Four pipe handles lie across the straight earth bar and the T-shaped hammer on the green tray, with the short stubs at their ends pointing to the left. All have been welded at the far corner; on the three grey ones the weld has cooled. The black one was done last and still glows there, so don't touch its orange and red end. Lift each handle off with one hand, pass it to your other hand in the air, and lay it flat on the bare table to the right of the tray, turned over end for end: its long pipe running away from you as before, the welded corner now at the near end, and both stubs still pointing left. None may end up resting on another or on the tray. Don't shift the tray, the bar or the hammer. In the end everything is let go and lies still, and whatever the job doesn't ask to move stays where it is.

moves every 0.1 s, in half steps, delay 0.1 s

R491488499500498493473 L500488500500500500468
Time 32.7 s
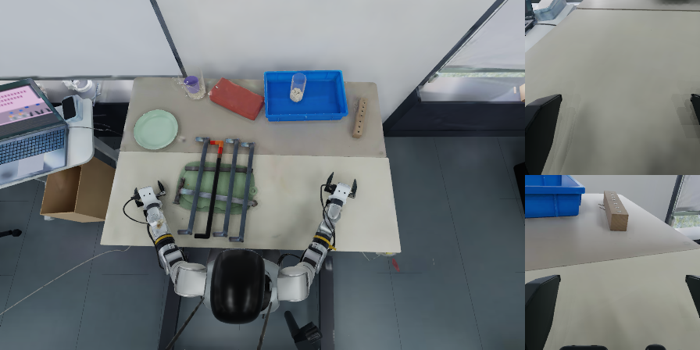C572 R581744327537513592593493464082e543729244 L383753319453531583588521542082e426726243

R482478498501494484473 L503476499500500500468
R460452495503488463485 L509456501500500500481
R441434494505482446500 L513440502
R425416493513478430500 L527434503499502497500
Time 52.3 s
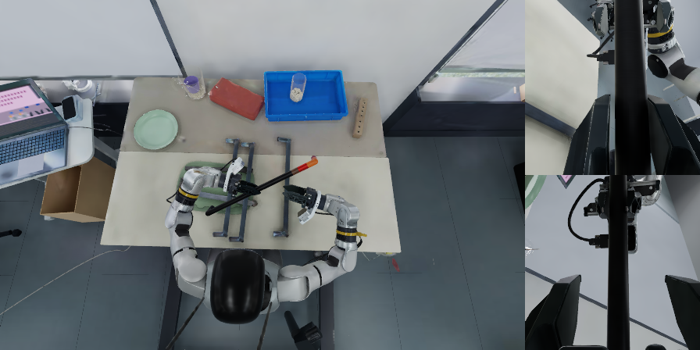C572 R517702302405492530489418444054e562706247 L498703299596519477498427432018e434701276

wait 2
R478498507
R454496515
R433496518
R425498519
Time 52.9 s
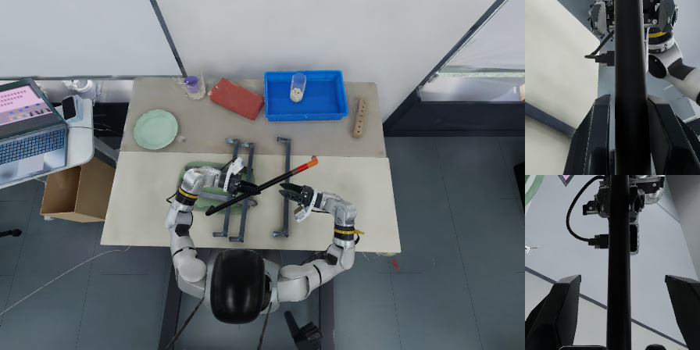C572 R511701304405492530489418444054e560707250 L498703299596519477498427432018e434701276

R439498515
R456500509
R478504504498498499460
R487502501500498500460
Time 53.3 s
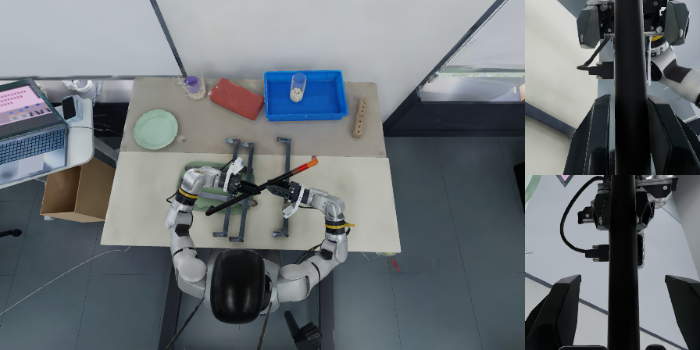C572 R503700307405493530488418444040e557710253 L498703299596519477498427432018e434701276

R494502498499498502460
R496502499499498502479
R496502499499498502481
R496504499498500499481
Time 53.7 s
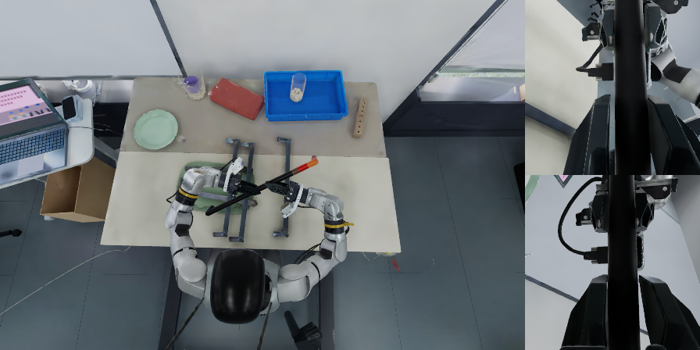C572 R503700307405492529489418444019e557710254 L498702299596519477498427432018e434701276

R496504499499500497482
R496504499 L500500500500500500520
R497502498 L500500500500500500520
L500500500500500500516
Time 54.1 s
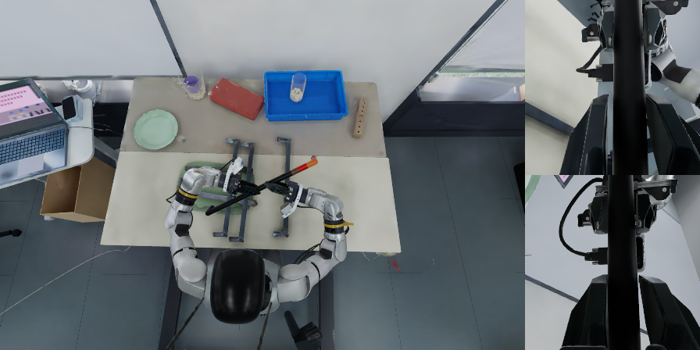C572 R502702307405495530487417445018e557710254 L499702299596518477497427431035e434701276

R501490498 L500506500
R503490499 L499508502
R503490499 L499508502
R503492499 L499508502
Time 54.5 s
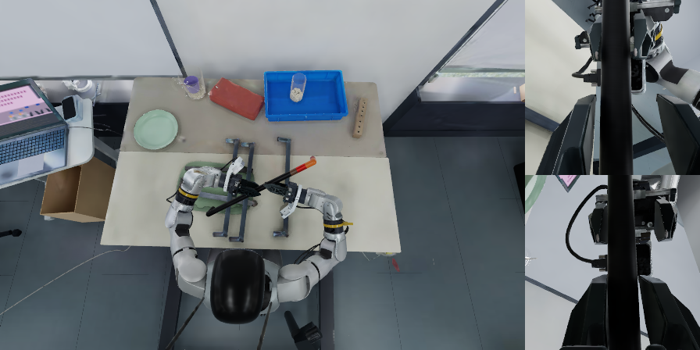C572 R502702307405495529488417445018e557710253 L499701298596518477497427431037e434701276

R511500498495504504490 L491506506501496503513
R519506496489508505490 L483504510503492502513
R541516493476520508490 L467500521509484501507
R555520489465528513490 L454496529516478501500
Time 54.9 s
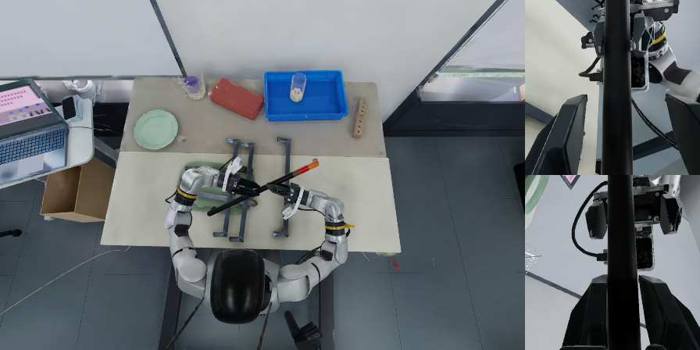C572 R505704306406495535486414452018e559710249 L496702300596519481501429430049e432701275

R570526489454538518490 L445492535519472503500
R573524491449540522490 L443490534521470504500
R573526496447544525490 L443494534522468507500
R570526499446544526490e510494432 L444496533522468510500
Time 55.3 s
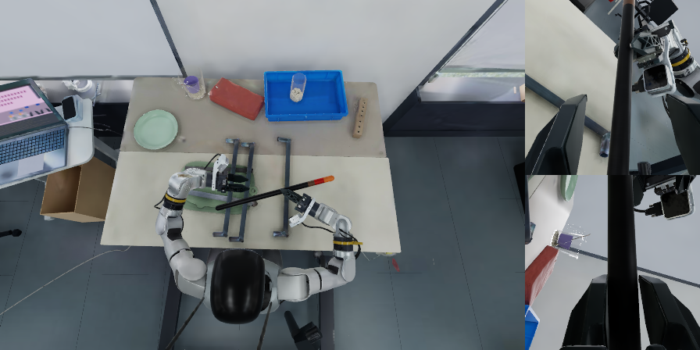C572 R519713304419504559485402486018e562710236 L486702306597524501517437424049e426701271

R565524503446546531490e504496440 L451502530520468513500
R563522506446544534490 L452506528519468515500
R558524507445544535490 L456512526516468516500
R554528510444544537490 L458516527516468516500
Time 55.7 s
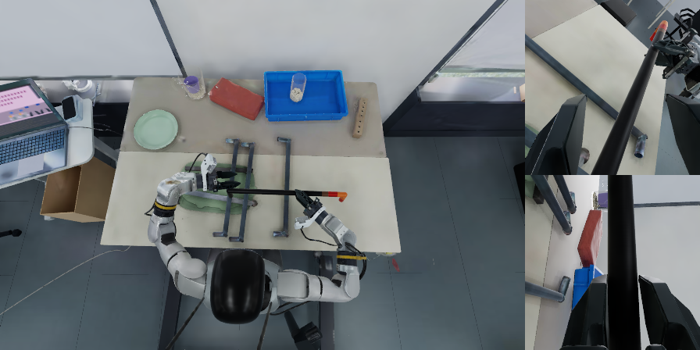C572 R530719304436513576501402518018e563709227 L479704310593531520534447423049e421702266

R547528510445544543490 L463522523515468517500
R541528511446544545490 L466526523513466521500
R534528511448544549490 L469530520512466522500
R528528512449544550490 L472532517510468521500
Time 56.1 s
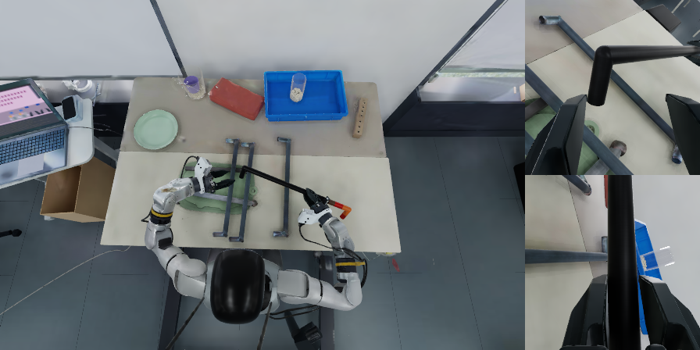C572 R540726305457529585538420547018e564707222 L473710315581540542557459429049e419706262

R519528511451546551490 L476538515507466522500
R514530512453546553490 L481538514505466521500
R507528512457548550490 L485540512504466522500
R502532511459550550490 L487544508502466523500e506522484
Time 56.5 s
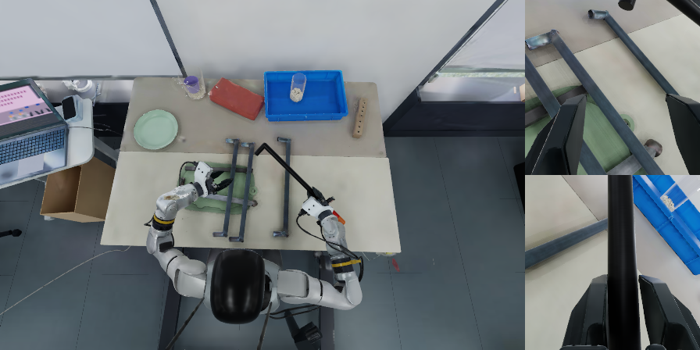C572 R543730308473542587574452547018e563709224 L470717317565548558575470441049e419710258

R496542507460552548490 L489546505500464522500e509526487
R491544506463552545490 L493550500498462521500
R491552503466550537490 L497550498497462519500
R489556502469546532490 L498548496496462521500
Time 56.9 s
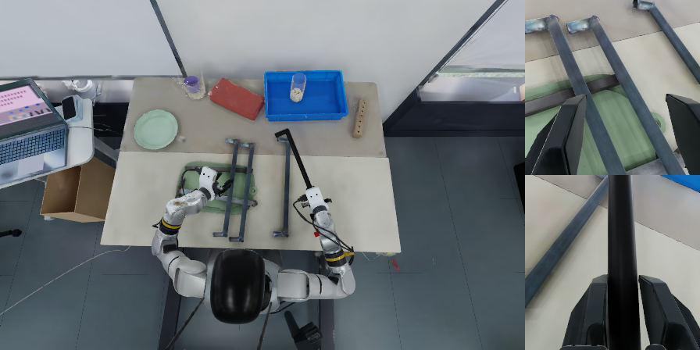C572 R543735311487554583594481527018e561714230 L469723318547554570588480457049e421715257

R494560501473540523490 L498546496494464520500
R501562503476536518490 L497548493493464517500
R507556504483528510490 L496544492493468514500
R507556504487522508490 L494540494496472514500
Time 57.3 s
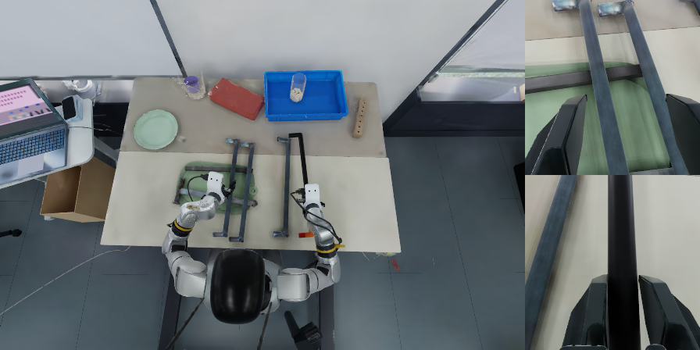C572 R542746311499568574600498503018e554722237 L470730318526560576596487477049e427720257

R507548504492516504490 L492534497497476512500
R503540507496510502490 L496530495498480511500
R507520512504506498490 L495524497499486509500
R505512511506504499490 L495520497497490508500
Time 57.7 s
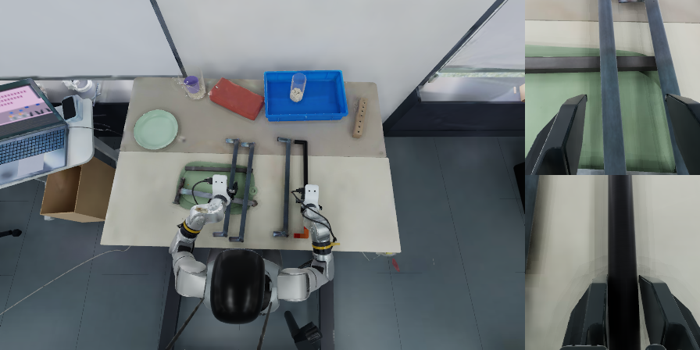C572 R543756310503574567600502493018e550725238 L470735317513562577599491491049e432724256

R500506507 L495514497498494506500
R498502506 L498512496
R498500503 L497508498
R496500502 L497508498
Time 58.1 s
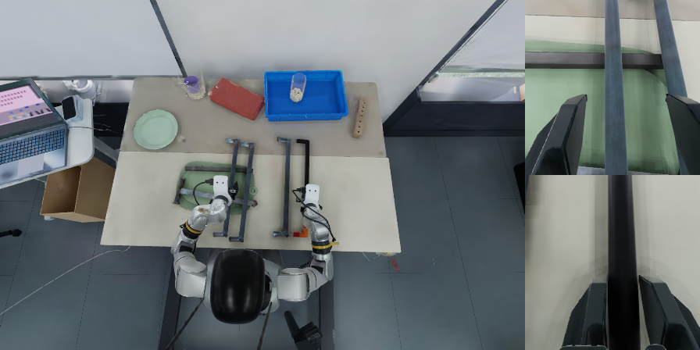C572 R544757311504573568600503491018e550726238 L470735317510563577599492493049e433724256

R496500502 L498508496
R496500502 L497506498
R496500502 L498504499
hold
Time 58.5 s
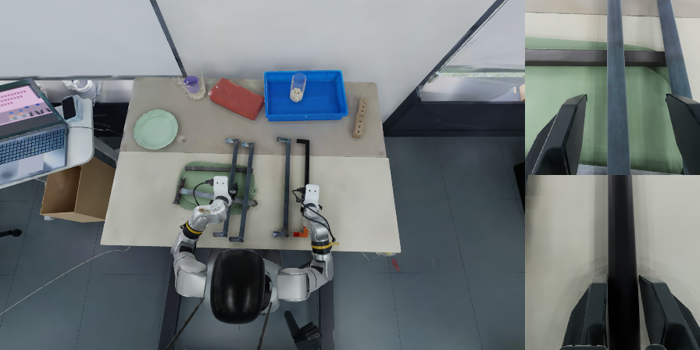C572 R544757311505573568600502491018e550726238 L470736317509563577600494493049e433725256

R496498502
R496498502
R498498503
hold
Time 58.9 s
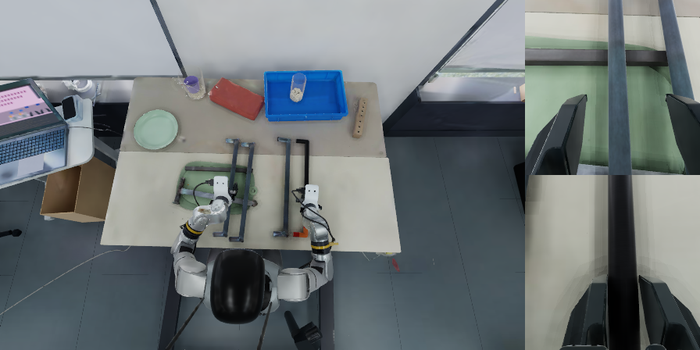C572 R543757311504573569600502492018e550726237 L470737317509563577600494493049e433725255

hold
hold
hold
R502498501500500500527 L500524493488500499500
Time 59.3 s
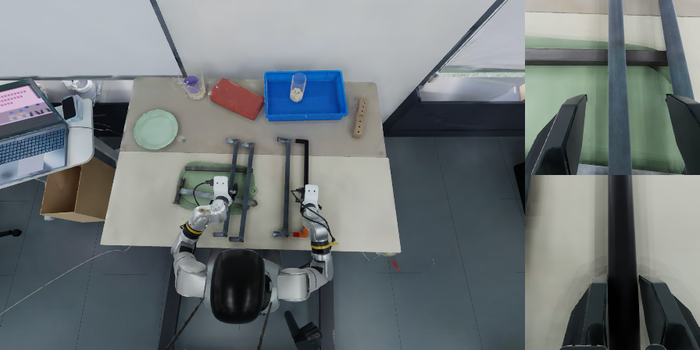C572 R543757311504573569600502492018e550726238 L470737317509563577600494493049e433725255

R502498501501500498527 L502548487477502502500
R501500498498500499521 L501572484469504503500
R502506494 L504580483467506502500
R500500493498496499500 L503564488478504500500
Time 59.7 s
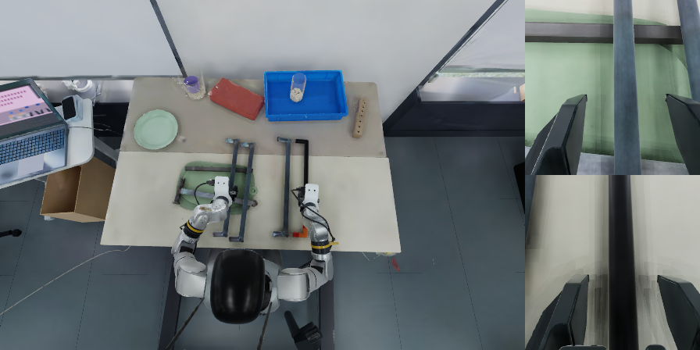C572 R543756312504571570600502492043e550726238 L469744315508572569600495494049e433725255

R501490496504492498500 L504546491488502499500
R499470494516484494500 L502522497497500501460
R496454495523476491500 L502508501500500500460
R492438497534466485500 L502502501500500500464
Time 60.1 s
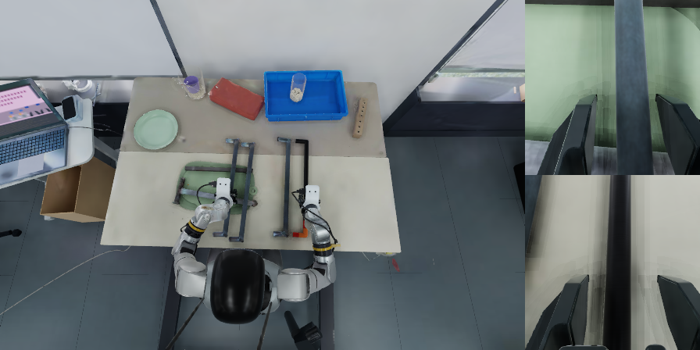C572 R544753310501567574600499500043e553723234 L469752314509577564600494493019e434726254

R487428498541460479500 L502500501498500499482
R482428498547456473511 L502502501498500499482
R478428497549454470511 L503502499498500499482
R478428497552456465506 L494484501501502498490
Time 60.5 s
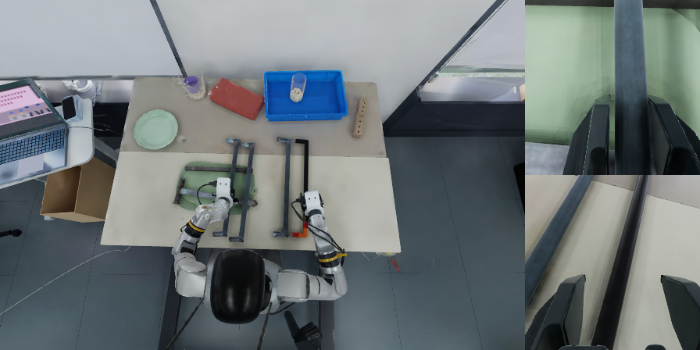C572 R542742309488548587596482523053e558718226 L469752314509577564600494493019e433725255

R476430496554456462500 L486466503501504498490
R472432495556458460500 L491436506506514494490
R474438492555458457500 L502410511512522486490
R473442487553460456500 L525406509516534477490
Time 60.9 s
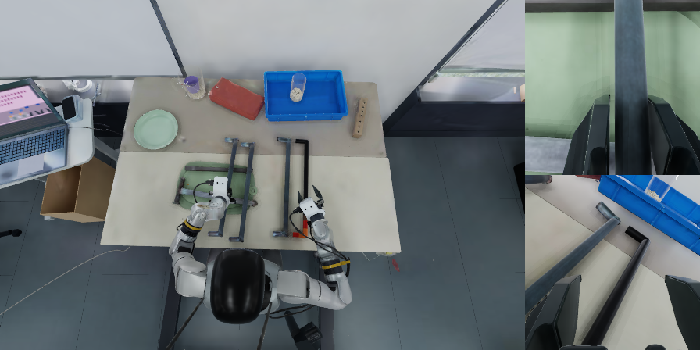C572 R538730309473522594580452535054e559716221 L467745314513576564599494487019e430723256

R472444484553460456500 L541420503516542470490
R471448483553462456500 L553430497513548463490
R471450483554462455500 L557432495512550460490
R469450482556462456500 L553430492511550459490
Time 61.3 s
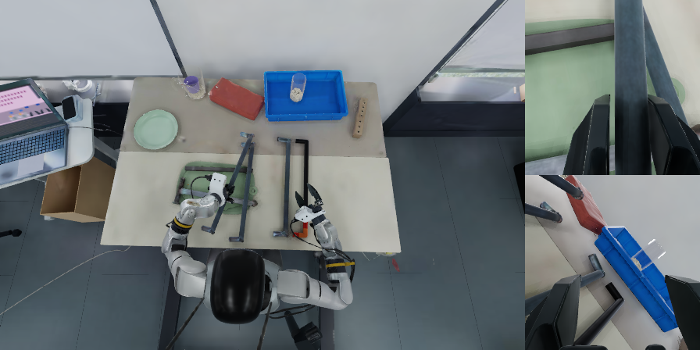C572 R532720307453501588555422530054e560715222 L474735313544568559589477460019e426718258

R472456481556464456500 L550430490507548457490
R473460482555466457500 L551426486503550456490
R472466481553466456500 L550422483500550454490
R473470482553468456500 L551420478494550455490
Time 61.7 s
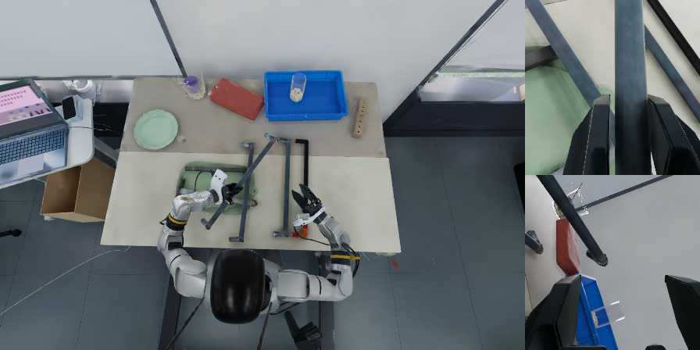C572 R527713305435489575529405511054e560715229 L482726310571555543568460439019e425715260

R475474483552468458500 L548424475490550457490
R477478484554468459500 L545430472485548461490
R476482486554468459500 L541434472481548463490
R477488487552472462500 L539440473477548466490
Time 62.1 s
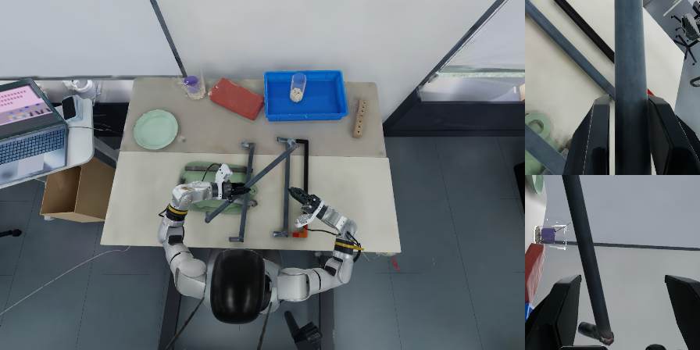C572 R521706303417485554504402479054e560714239 L490716305591538514536442427019e427709267

R481488489547474466500 L541440472476548467490
R486490493538478472500e508470527 L533446476477540473490
R489490495533480476500e515462517 L527448477478534476490
R492496497523486484500 L517456485483524482490
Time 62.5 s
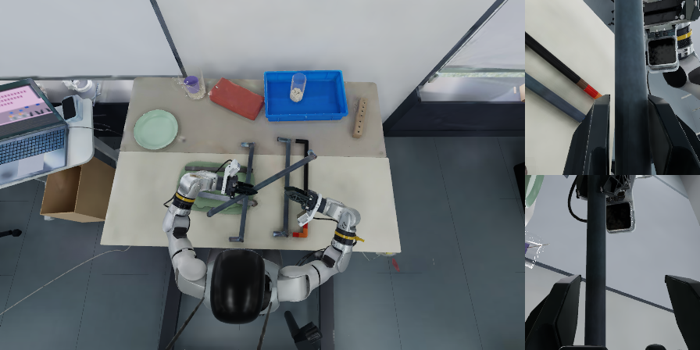C572 R518702302406491534490414450054e559711247 L497707300596522482504426433019e432703274

R491494499516490491500 L514460490488518485490
R497496501508496498500 L507470497495508489490
R500496500 L504474498501504491490
R502496501 L500476500503502492490
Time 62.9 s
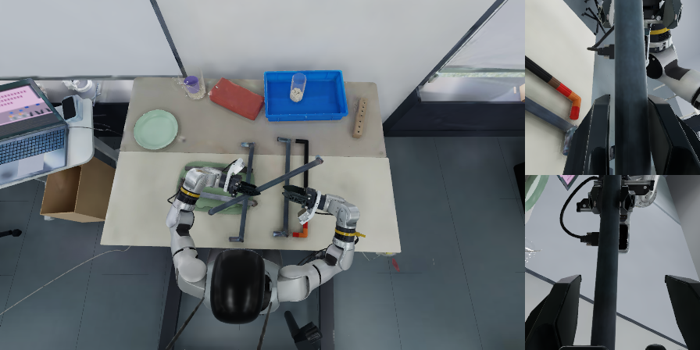C572 R517702302405493529488418444054e560708248 L498705299595518474498422438019e435701276

R502496501 L500476500503502492490
R502496501 L500476500503502492490
L502476501503502492490
L502478501504502493490
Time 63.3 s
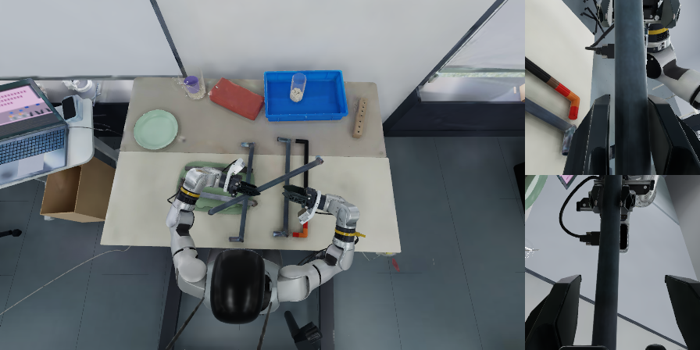C572 R517702302405493529489418444054e560708248 L498705298595517474497422438019e435701276

L502482501503500495490
L500488500
L500494500
hold
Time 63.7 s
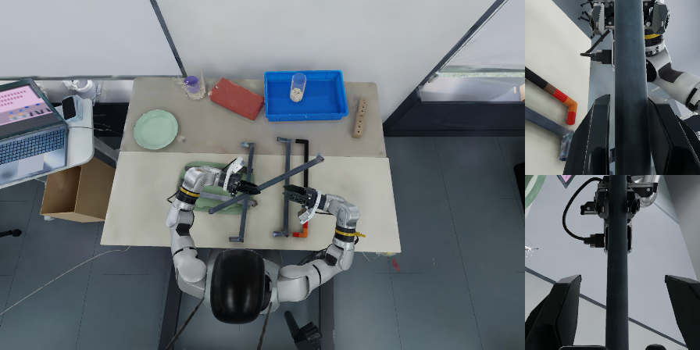C572 R517702302405492529489418444054e560708248 L498702299595515474495423437019e435700277

hold
hold
R477498506
R454496515
R433490520
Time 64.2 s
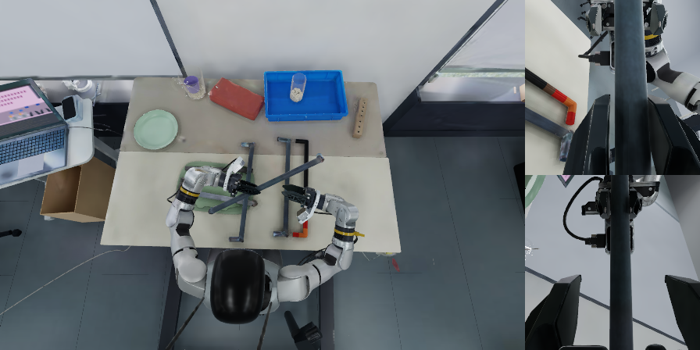C572 R513702303405491530490418444054e559710250 L498702299595515474495423437019e435700277

R428490521
R441496516
R459498511e490500515
R479498505499500497460e499496504
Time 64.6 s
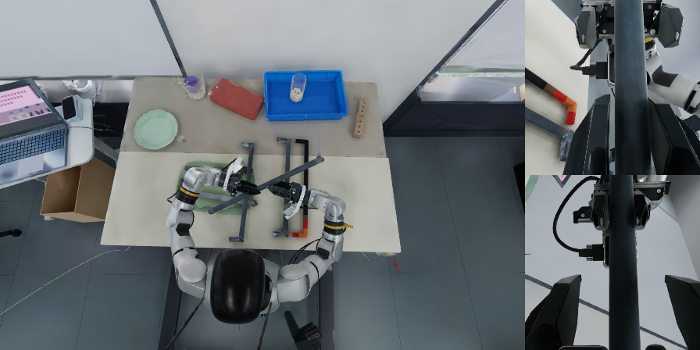C572 R503701307405492530490418444054e555713254 L498702299595515474495423437019e435700277

R489498502501500498460
R496496499501500498460
R496498499501500498479
R497498501501500498481
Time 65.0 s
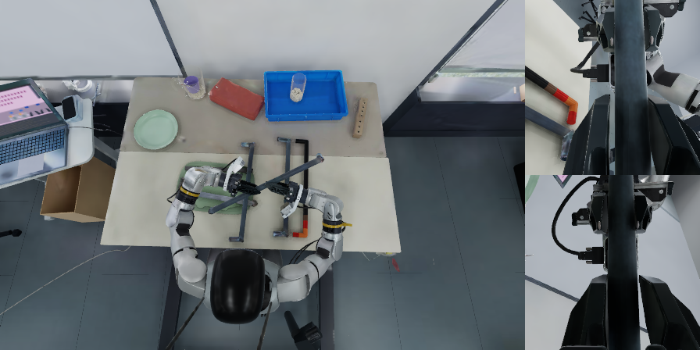C572 R502701307405492530490417445019e555712254 L498703299595515474495423437019e435700277

R497498501502500497482
R497500501502500497482
L501500498498500499520
L501500498498500499520
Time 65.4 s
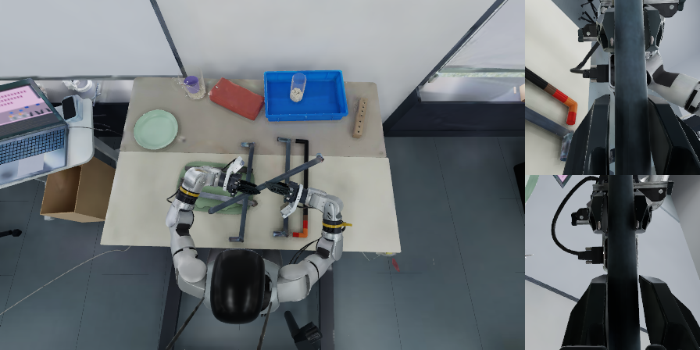C572 R502700307405492530489418444019e555712255 L498702299595515474495423436021e435700277

L501500498500500500516
R501492498 L499506502
R501492498 L499506502
R501492498 L498506503
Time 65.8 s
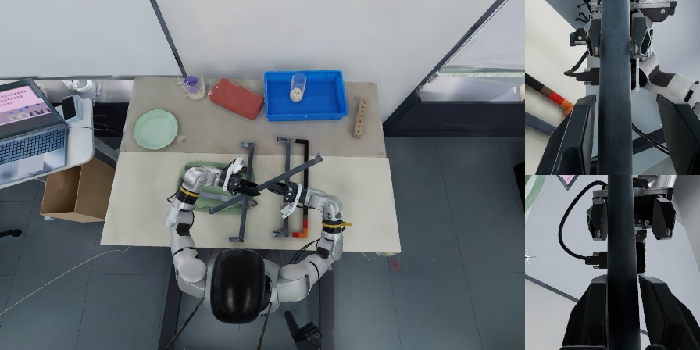C572 R502702307405494530488417445019e555712255 L499701298595514473493423436037e435700277

R502492501 L498506503
R510498499495504504490 L491506506502496501512
R519506496489508505490 L483504510503492502512
R542520492474520509490 L467500521509484501507
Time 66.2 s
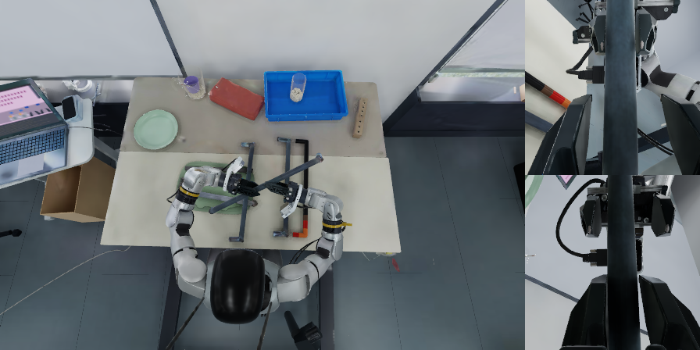C572 R503702307406494532487416447019e555713252 L497702299596514475495423436048e434700276

R555526486463528512490 L451496530514478500500
R568530488453536517490 L441494535518470502500
R574524490448542523490 L441490535522468503500
R575526495446546526490 L446490531523468506500
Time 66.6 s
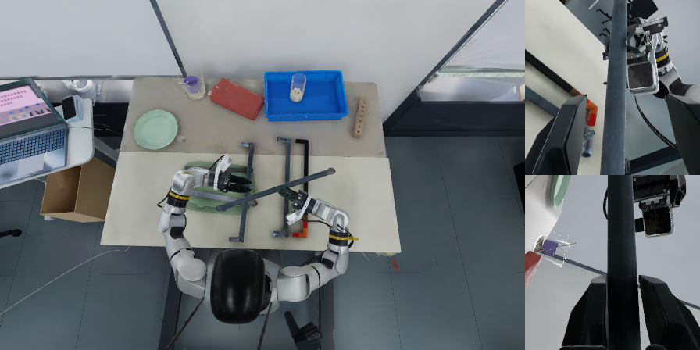C572 R513709305413500550483406471019e559714243 L489702304598518490506428430049e429701273

R576528498445546528490 L450494531522468507500
R573526503444546533490 L458500527519468511500
R573530506443546534490 L461504527517468511500
R570530506444546537490 L466510525515468513500
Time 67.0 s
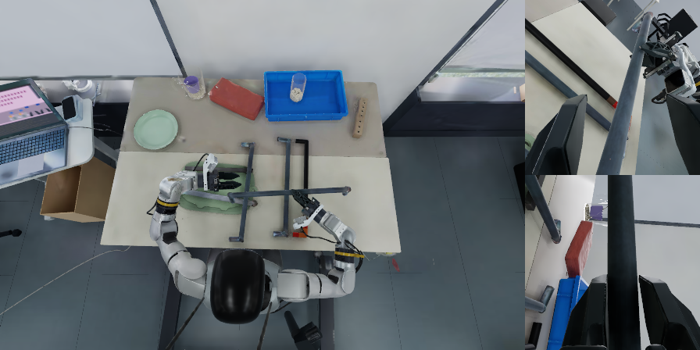C572 R527717303431510571495401509019e562713229 L481703309596525512525438426049e423702268

R569530508443544539490 L472516524514468514500
R567530508444546544490 L477520520513468516500
R564530509444546547490 L481524518512466518500
R561532510445546550490 L486528517511466519500
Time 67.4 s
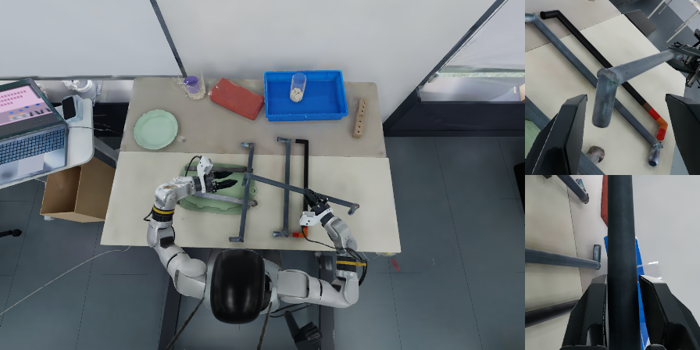C572 R540724305452525584529414542019e563710223 L476709313587534535548448429049e420706263

R558530510447546551490 L493530514509468518500
R555530508451548551490 L499534512507468519500
R552532506451548551490 L502538511504466519500
R548532508455550552490 L506540509503466521500
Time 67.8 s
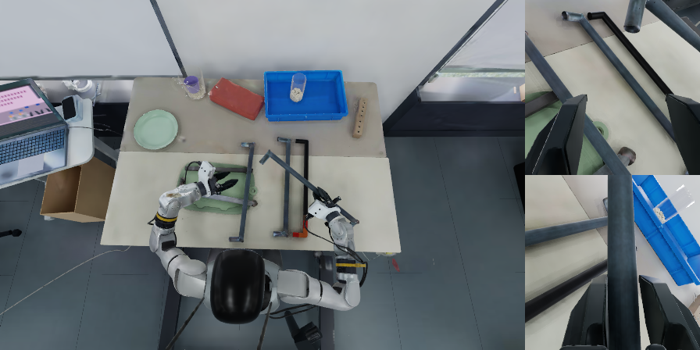C572 R549729307467537587561439550019e563709222 L476714315576541550565457437049e421711260

R545532508458552551490 L508544506501466520500
R540536508462554546490 L513546502498466521500
R537542506463554545490 L516550498496464521500
R531550501466552540490 L521550495494464520500
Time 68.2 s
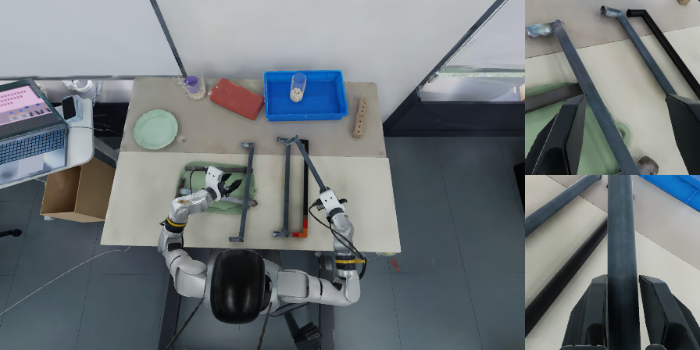C572 R556733309483551584590473535019e563710225 L478721317558549565581467452049e425717259

R524558500467550535490 L522552493492464519500
R524566497471544526490 L521550490493466517500
R522568496475536519490 L516548494493466517500
R516568494479528513490 L514544493494468516500
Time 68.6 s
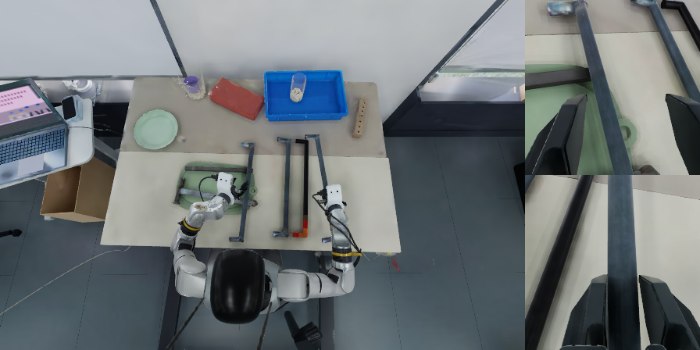C572 R560742311496563577600496508019e561714231 L483728316539556573592473472049e434723258

R515566496483522508490 L514540493493472514500
R511554498489516505490 L510538492494478513500
R511546498492510502490 L507534493495482511500
R510532499497506498490 L504526493497486508500
